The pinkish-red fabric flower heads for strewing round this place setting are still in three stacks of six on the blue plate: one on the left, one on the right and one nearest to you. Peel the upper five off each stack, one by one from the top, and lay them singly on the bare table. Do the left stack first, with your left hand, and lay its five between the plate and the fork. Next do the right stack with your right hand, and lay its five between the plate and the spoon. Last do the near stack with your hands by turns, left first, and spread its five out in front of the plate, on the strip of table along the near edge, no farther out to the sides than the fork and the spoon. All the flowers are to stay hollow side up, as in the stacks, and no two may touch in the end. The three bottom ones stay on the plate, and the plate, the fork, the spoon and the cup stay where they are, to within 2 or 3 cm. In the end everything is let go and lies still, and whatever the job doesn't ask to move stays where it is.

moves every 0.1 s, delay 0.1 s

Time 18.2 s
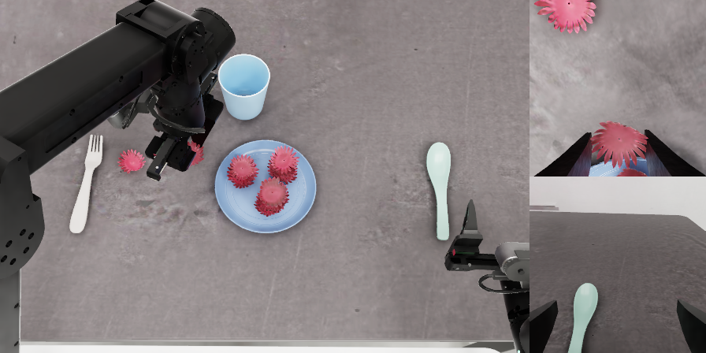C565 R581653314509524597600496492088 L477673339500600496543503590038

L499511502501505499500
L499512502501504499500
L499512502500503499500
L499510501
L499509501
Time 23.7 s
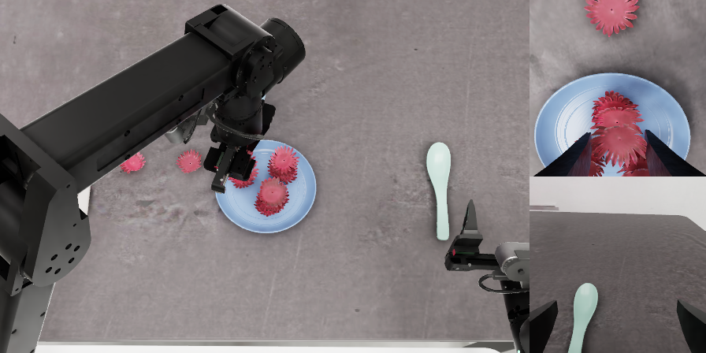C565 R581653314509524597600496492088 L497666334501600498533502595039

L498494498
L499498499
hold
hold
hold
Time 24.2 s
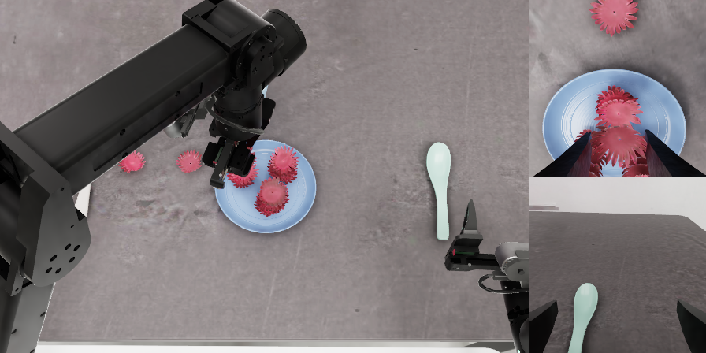C565 R581653314509524597600496492088 L496665334501600497533502595039

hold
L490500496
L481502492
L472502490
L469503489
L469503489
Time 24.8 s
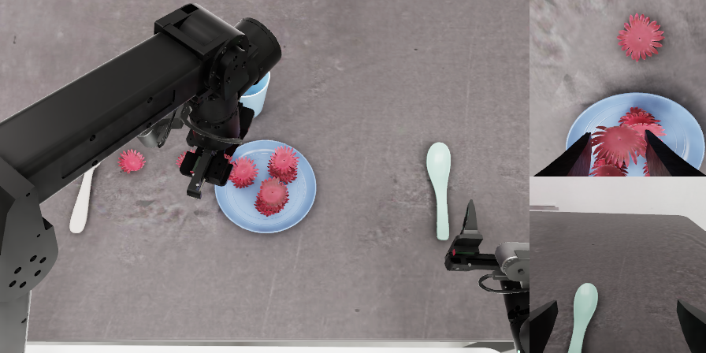C565 R581653314509524597600496492088 L486666329500600496532503595038

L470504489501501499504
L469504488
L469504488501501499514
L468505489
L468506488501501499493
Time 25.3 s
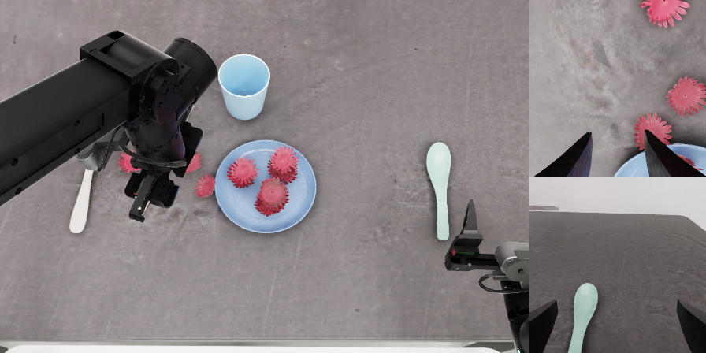C565 R581653314509524597600496492088 L470668323500600497531503595045

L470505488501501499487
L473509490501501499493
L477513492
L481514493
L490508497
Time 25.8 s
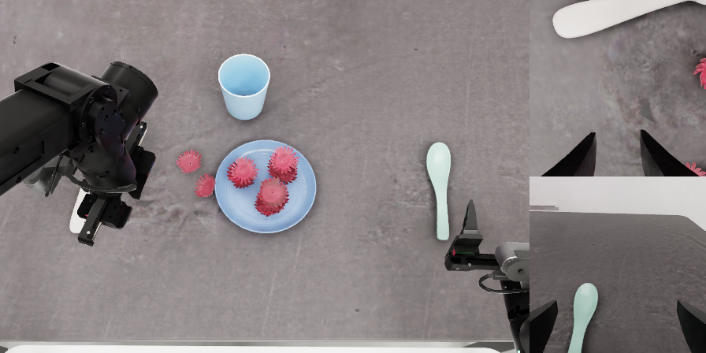C565 R581653314509524597600496492088 L456672317500600496531503595032

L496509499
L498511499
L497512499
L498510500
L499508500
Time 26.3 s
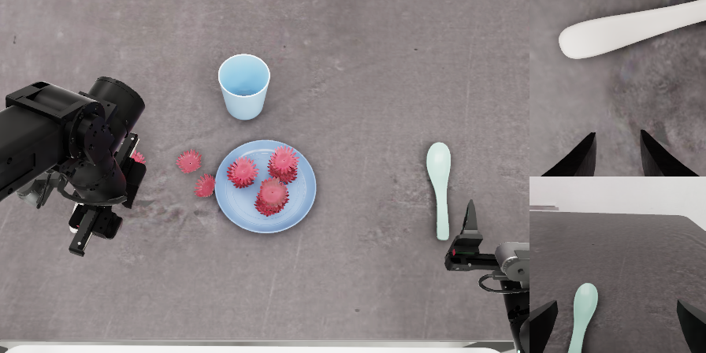C565 R581653314509524597600496492088 L454677316501600497532502595032

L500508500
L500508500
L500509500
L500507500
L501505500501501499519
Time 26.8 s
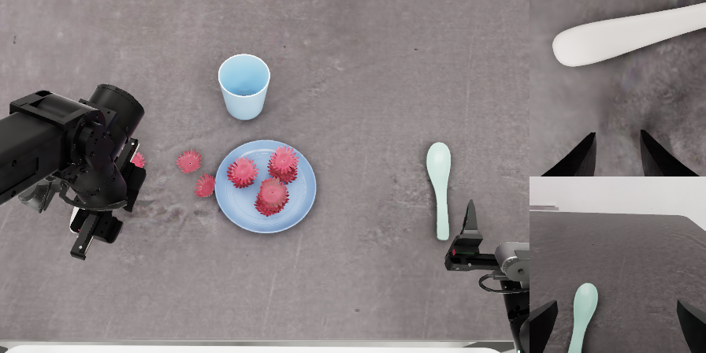C565 R581653314509524597600496492088 L454680316501600497532502595032

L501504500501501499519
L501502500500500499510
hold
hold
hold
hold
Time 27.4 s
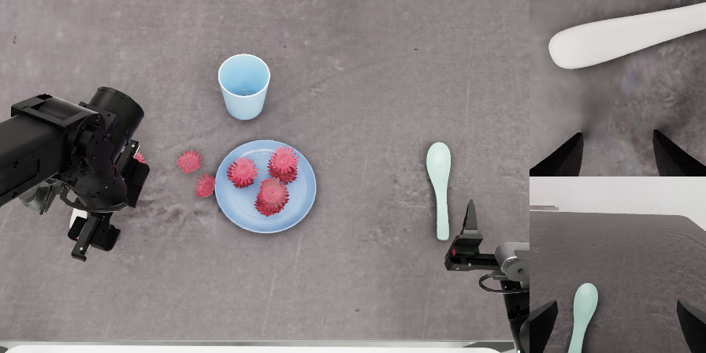C565 R581653314509524597600496492088 L454681316502600498532502595051

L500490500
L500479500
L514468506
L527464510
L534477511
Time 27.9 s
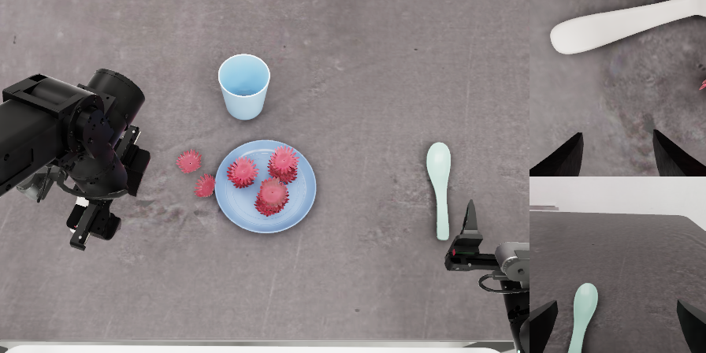C565 R581653314509524597600496492088 L459670320503600499533500594051

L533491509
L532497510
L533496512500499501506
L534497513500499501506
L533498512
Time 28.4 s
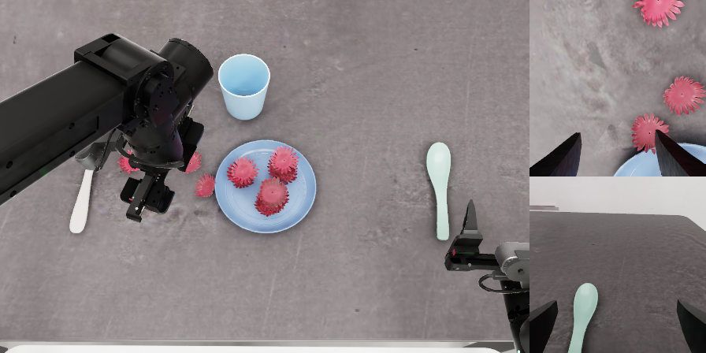C565 R581653314509524597600496492088 L477667326502600498534501594056

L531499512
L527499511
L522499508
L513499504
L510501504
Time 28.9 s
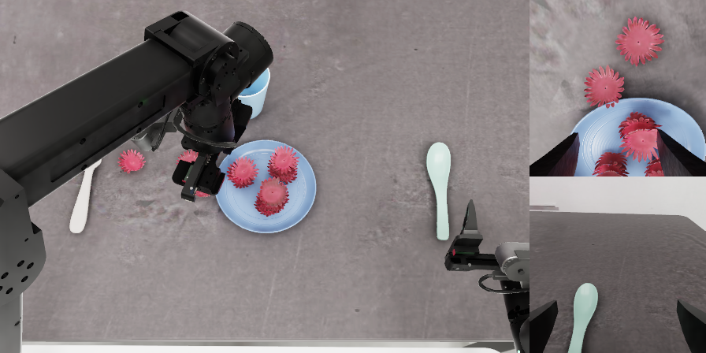C565 R581653314509524597600496492088 L489667331502600498533501594056

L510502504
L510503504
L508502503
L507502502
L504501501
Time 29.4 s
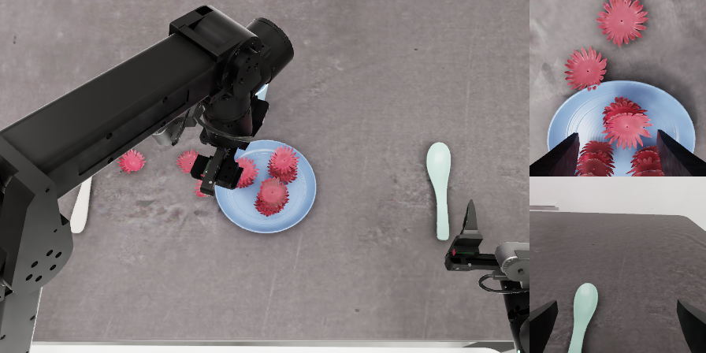C565 R581653314509524597600496492088 L494667333502600498533501594056

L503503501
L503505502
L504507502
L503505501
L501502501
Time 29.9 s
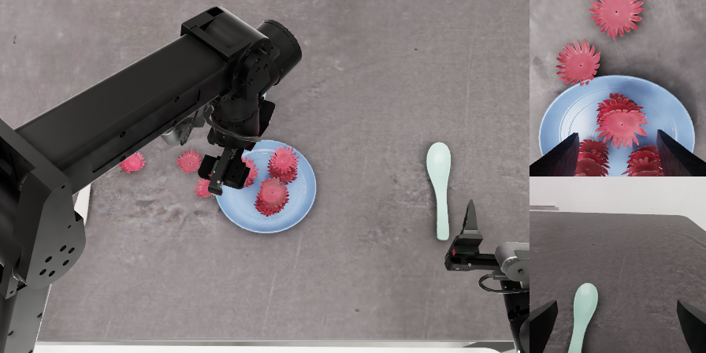C565 R581653314509524597600496492088 L496669333501600497533502594056

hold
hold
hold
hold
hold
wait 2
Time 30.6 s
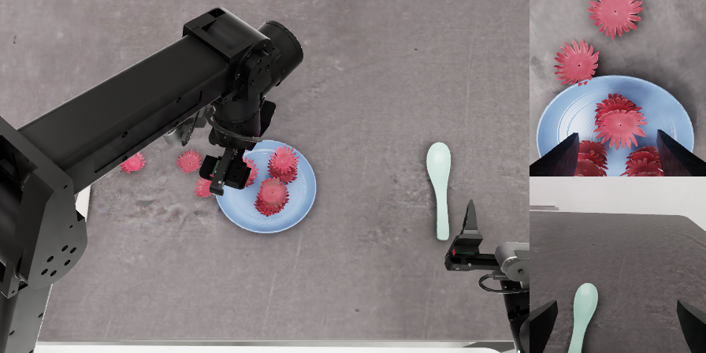C565 R581653314509524597600496492088 L496669334501600498533502595056

hold
L494500499499498496500
L488500498497497491500
L479498496496495487500
L477497495497495485500
L485497496498498489500
L490500497498498489500
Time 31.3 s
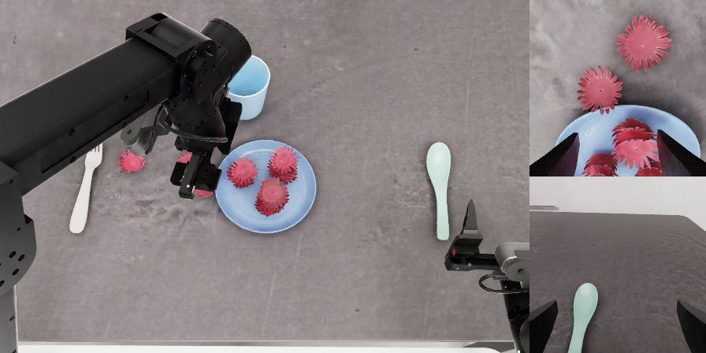C565 R581653314509524597600496492088 L486670332516598494524502597056

L489503496498498489500
L489503496498498489500
L494500499500499492500
L499501498500499492500
L499503497499499492500
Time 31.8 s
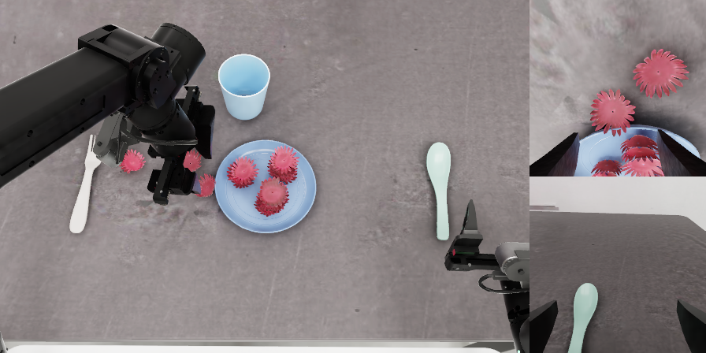C565 R581653314509524597600496492088 L482671331528596492521502598056

L498505498498498492500
L498504499499499492500
L500501499500500494500
L501501499500500494500
L501503499500499494500
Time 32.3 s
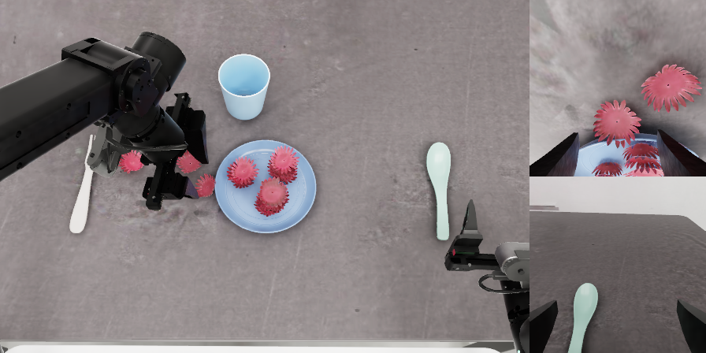C565 R581653314509524597600496492088 L481674330537592491518502598056

L501502499500499495500
hold
L502497499
L501497499
L501497499
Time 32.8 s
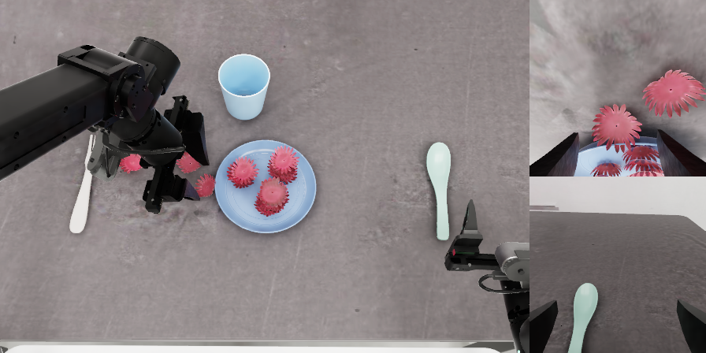C565 R581653314509524597600496492088 L481675330540591491517502599056

L500498499
hold
hold
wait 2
L503506500500501500493
L505512499500500500493
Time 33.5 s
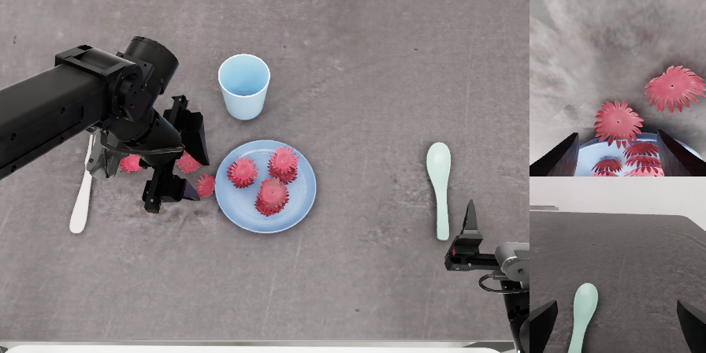C565 R581653314509524597600496492088 L481675330541591492517501599054

L506515499
L506515499
L504510500499500501482
L502505500499500501482
L501502500500500501490
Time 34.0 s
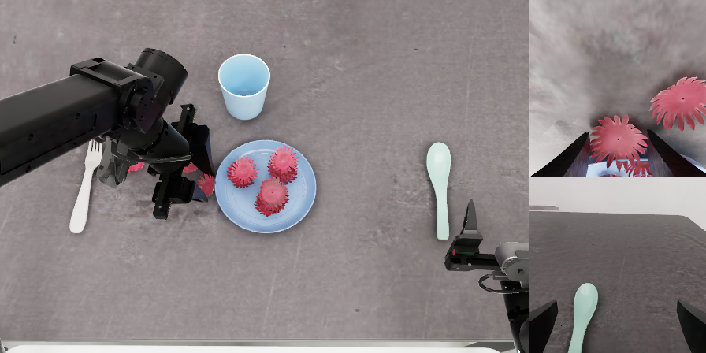C565 R581653314509524597600496492088 L483680329541591491518502598039

L501501501500499501495
L500501501500499501495
L500501501500499500495
L500495500500500500505
L499490500
